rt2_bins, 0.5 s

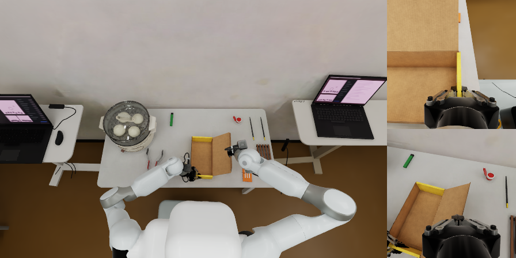R 499 -218 237, 48 15 -86, 29 -96 0, 0. L 369 -58 33, 0 -58 -82, -100 0 -1, 9. Camera 58 -16 1413, 43 1 -90, 3 -100 0

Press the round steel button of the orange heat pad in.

0 128 88 127 128 129 127 255 128 128 129 128 129 128 176
